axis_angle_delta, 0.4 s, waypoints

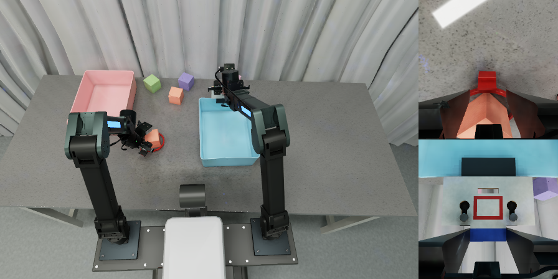R 605 -139 194, 82 1 -57, -1 100 0, 50. L 368 245 47, 14 -8 -99, 52 85 0, 51. Camera -120 -28 993, 49 -3 -87, -3 -100 1

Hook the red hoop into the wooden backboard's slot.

right position: -0.1 0.2 -0.1; rotation: 0.04 0.35 0.94 0.7; gripper: 0.8
left position: 0.0 0.1 -2.5; rotation: 0.63 0.39 -0.67 0.9; gripper: 5.0
